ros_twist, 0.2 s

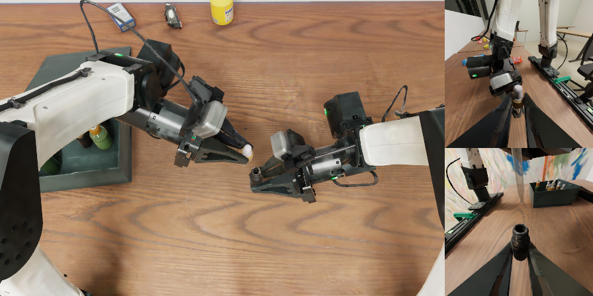R 251 -21 81, -18 94 -29, 98 16 -9, 22. L 254 5 189, -28 -92 -26, -96 29 0, 18. Camera 6 -4 711, 44 7 -90, 5 -100 -5

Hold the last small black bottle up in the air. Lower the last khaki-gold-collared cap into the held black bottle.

right_twist: {linear: {x: -0.008, y: 0.012, z: 0.002}, angular: {x: 0.01, y: -0.02, z: 0.07}}
right_gripper: {position: 0.010}
left_twist: {linear: {x: -0.019, y: -0.021, z: -0.048}, angular: {x: 0.02, y: 0.00, z: -0.06}}
left_gripper: {position: 0.004}
